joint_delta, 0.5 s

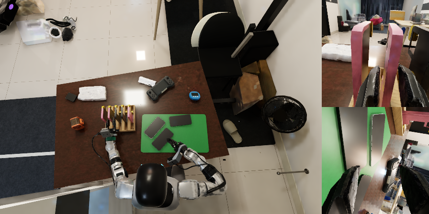R joints -9 -58 25 -29 -42 -13 26, 240 -74 94, 52 66 -54, 37 40 84, 52. L joints -24 22 23 37 -19 -24 -23, 382 297 104, 99 6 13, 6 -100 0, 26. Camera 73 -29 1151, 35 1 -94, 0 -100 -1

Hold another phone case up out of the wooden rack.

R459451470583655392490509 L471508499556500478484474
